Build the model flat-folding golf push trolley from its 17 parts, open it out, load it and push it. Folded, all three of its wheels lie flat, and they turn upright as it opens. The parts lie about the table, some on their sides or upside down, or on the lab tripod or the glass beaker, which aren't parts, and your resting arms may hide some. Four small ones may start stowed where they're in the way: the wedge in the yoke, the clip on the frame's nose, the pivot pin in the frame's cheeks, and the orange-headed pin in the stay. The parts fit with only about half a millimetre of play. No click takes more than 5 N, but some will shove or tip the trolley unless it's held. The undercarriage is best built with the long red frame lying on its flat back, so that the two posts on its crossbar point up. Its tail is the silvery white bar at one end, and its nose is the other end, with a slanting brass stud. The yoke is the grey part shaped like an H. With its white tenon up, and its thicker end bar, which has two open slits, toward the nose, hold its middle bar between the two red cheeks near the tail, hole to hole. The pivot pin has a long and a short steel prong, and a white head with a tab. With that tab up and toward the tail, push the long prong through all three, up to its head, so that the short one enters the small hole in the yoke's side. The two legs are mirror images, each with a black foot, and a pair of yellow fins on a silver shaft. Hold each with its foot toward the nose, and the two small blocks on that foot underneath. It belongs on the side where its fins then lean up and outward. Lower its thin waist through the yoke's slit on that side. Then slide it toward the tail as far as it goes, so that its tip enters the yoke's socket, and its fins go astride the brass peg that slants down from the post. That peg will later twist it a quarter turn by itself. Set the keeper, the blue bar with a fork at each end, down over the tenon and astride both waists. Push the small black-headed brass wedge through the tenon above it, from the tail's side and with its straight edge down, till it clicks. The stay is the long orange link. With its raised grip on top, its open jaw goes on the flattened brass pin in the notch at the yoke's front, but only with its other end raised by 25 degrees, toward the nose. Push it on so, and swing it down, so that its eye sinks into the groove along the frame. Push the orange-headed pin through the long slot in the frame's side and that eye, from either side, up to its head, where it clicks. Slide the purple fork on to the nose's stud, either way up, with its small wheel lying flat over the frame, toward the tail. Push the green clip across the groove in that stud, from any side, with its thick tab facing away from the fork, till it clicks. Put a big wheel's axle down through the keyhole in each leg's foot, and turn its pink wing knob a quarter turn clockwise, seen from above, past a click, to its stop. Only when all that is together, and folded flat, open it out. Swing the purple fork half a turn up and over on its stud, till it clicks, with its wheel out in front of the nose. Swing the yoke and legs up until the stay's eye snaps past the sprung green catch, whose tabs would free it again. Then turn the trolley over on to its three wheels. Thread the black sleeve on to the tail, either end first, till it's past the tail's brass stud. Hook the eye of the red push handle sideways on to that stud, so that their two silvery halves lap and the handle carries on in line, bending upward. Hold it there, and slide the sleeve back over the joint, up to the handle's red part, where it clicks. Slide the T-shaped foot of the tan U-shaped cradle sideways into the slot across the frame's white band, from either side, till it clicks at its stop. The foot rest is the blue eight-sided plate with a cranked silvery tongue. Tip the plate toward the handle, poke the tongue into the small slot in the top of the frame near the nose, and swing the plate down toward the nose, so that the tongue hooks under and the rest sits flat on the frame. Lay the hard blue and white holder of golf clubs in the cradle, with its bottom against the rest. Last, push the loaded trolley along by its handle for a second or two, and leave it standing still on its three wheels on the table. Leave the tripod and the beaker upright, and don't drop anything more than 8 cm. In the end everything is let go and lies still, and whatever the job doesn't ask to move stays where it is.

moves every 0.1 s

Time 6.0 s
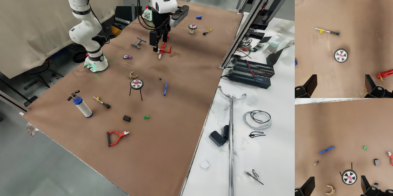C556 R515603392504600497447499415087e419556465 L630607617501600497444498417088e538550696

R501503508503503499460 L493504497500502500460
R502506515505507497460 L485508495501504499460
R504514533512514494460 L467516489502509498460
R507519546517520492460 L455521486502513497468
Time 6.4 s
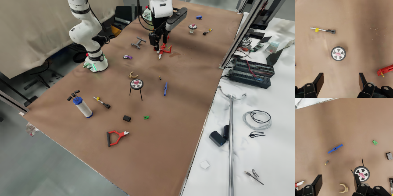C556 R517606402510599509434513426059e415554467 L621612614501600499435500424063e534549697

R508524555521522493468 L448526483502515497477
R508525555521523494478 L449528485503515497485
R508525557523523496488 L449528485503515498494
R508524556524523497500 L448527483503515498500
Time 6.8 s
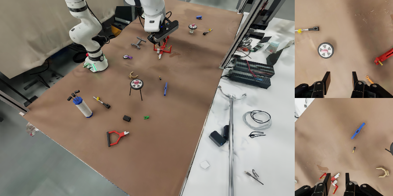C556 R520617426524590535416537461031e407550473 L598624606504600503419505441044e524547700

R509523556525522499500 L449526483503515498500
R509523555525521500500 L449526483503515498500
R508523556526519502500 L449526483503515498500
R508523555526518503500 L450527484503515498500
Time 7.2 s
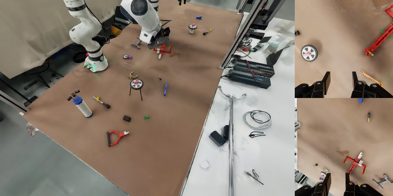C556 R524626449536573559409541505031e403549476 L575635598507600507408509462044e519547701

R509523555527517505500 L450526483504515498500
R509522556528516506500 L450527483504515499500
R509522555529514507500 L449527481504515499500
R509523553529513507500 L450527481504515499500
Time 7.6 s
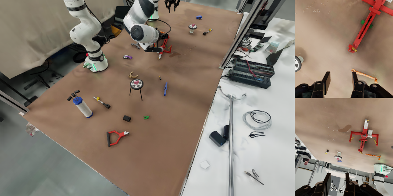C556 R526635470544551574410525536031e404549477 L555645592510599510402512482044e518547698

R510523554529510509500 L450526481504515499500
R509522555530508510500 L450526481504514500500
R510521554530506510500 L450526480504514500500
R509523553530505510500 L450526480504515500500
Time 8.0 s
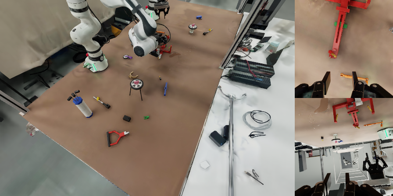C556 R530646497548518586415486551031e416553474 L530658584513598514401512509044e520550687

R509522553530503511500 L450526480504515500500
R510521553531501511500 L450526480505514500500
R510521553531499511500 L450526480505514500500
R511522553530497511500 L449526480505514500500
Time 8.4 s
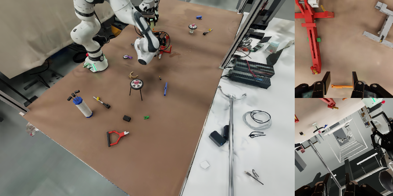C556 R533654518548490587420454539031e433562471 L510668577515597517405510529044e522556674

R512520550528495511500 L449525480505515500500
R512517548527494510500 L449525480505515500500
R511507533516496505500 L450526479505514501500
R511498520505499501500 L451526480506514501500
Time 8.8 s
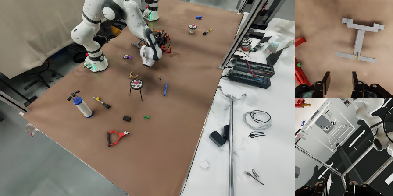C556 R537662538545465582426434512031e452580468 L485682569518596521415505553044e519569655

R507491505 L454527481506514501500
R502496501 L455528482505513501500
R499503500 L477525490503507500500
L498520497
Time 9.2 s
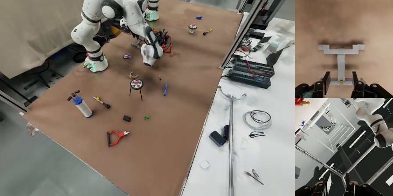C556 R538660539545466582426434512031e451578469 L470694564521595525423500564044e512583643

L507507499
L502501499
L499498500
hold
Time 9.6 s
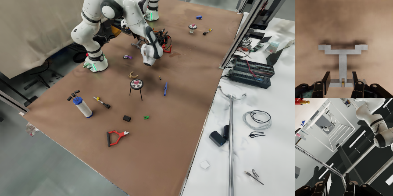C556 R538660539545465582426434512031e451578469 L471695564520595524423500564044e513584643

hold
hold
hold
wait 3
L500505502
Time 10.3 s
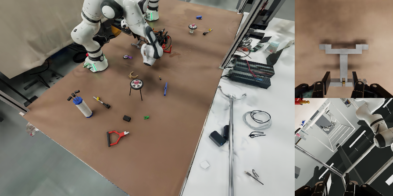C556 R538660539545465582426434512031e451578469 L471695564521595524423500564044e513584643

L500510504
L502523507
L503532508499500502500
L504532507
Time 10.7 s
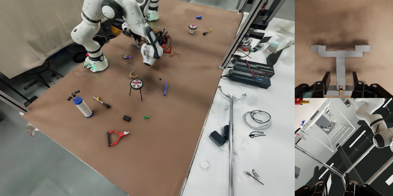C556 R538660539545465582426434512031e451578469 L472702567521595524424500564044e514584643

L504523504
L502510501
L499506500
L499503499
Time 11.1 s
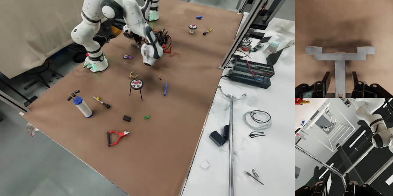C556 R538660539545465582426434512031e451578469 L474709568520595524423500564044e515586642

L499502499
hold
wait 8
L500500500500500500460
L500500500500500500460
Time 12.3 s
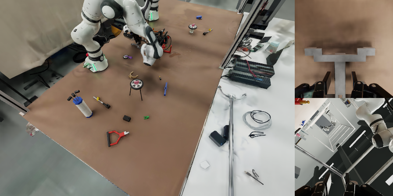C556 R538660539545465582426434512031e451578469 L473709568519595524423500564037e515586642

L500500500500500500460
L500500500500500500468
L500500500500500500477
L500500500500500500480
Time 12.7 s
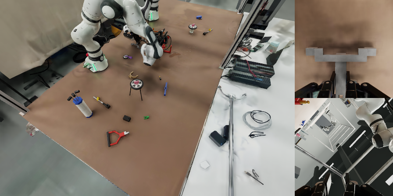C556 R538660539545465582426434512031e451578469 L473709568520595524423500564020e515585642

L500500500500500500480
L500500500500500500480
L500492500
L500484500
L510468503494492500490
L519459507488483501490
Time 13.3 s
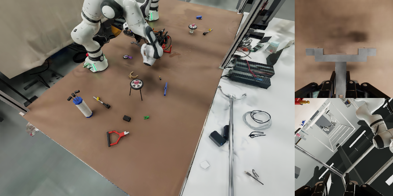C556 R538660539545465582426434513031e451578469 L475701567518596519418504557020e516579647

L534461513482474505490
L539469516479468507490
L543475516479467510490
L541474516480467511490
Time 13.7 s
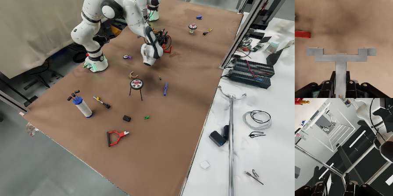C556 R538660539545465582426434513031e451578469 L492687571504600494401504511020e522558670

L541473515482467514490
L541474515483468516490
L536477512486472517490
L523485508491483511490
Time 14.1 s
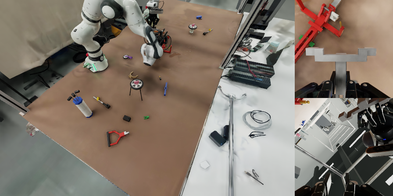C556 R538660539545465582426434513031e451578469 L509677575490595471407481468020e517549690

L518487505493486511490
L518488502494486510490
L529486503492483513490
L521488501494486511490
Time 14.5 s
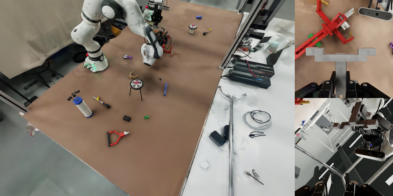C556 R538660539545465582426434513031e451578469 L518671575483590459421463451020e514548695

L528485498492483515490
L520489499495486512490
L527485492493484518490
L534483483492477526490
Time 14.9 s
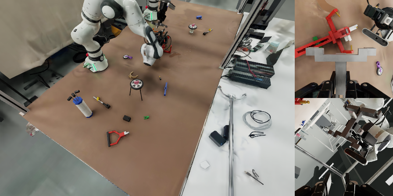C556 R538660539545465582426434513031e451578469 L526667574477583449443446438020e515547697

L545483471490475531490
L540490466492477532490
L532493459493480533490
L532493458494481534490
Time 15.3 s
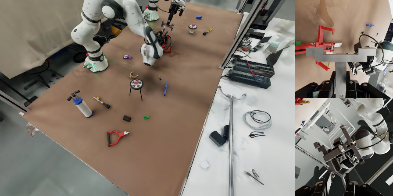C556 R538660539545465582426434513031e451578469 L545661558463557427507424436020e529551687

L530494459495484534490
L528494460496486533490
L520495471497491524490
L513497482498495515490
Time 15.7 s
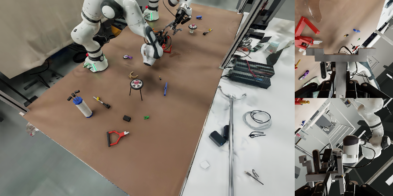C556 R538660539545465582426434513031e451578469 L556660544456537418548433444020e543558678

L504496493499498507490
L501497498
hold
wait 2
R502498503500500500490
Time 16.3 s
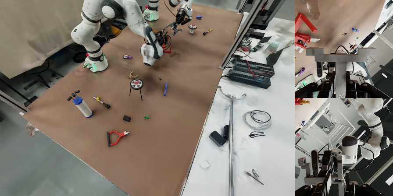C556 R538660539545465582426434513031e451578469 L556659543456535417551434445020e544559677

R504496507500500500490
R510491518500500500493
R515488526
R514490524
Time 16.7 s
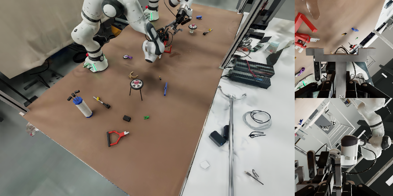C556 R542656547545465582426434512021e451577472 L556659543456535417551434445020e544559677

R510494516
R505498505
R503499503
R502500502
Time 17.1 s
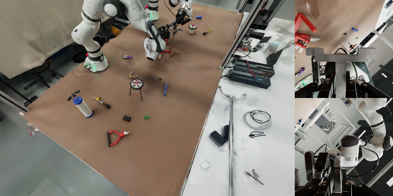C556 R544654550545465582426434512021e451577474 L556659543456535417551434445020e544559677

hold
hold
hold
R501500500501500500478
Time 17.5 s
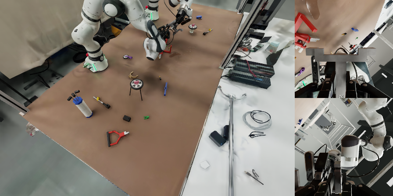C556 R544655550545466582426434513021e451577474 L556659543456535417551434445020e544559677

R500500500501500500478
R500500499500500499482
R500500499500500499487
R500500499500499500487
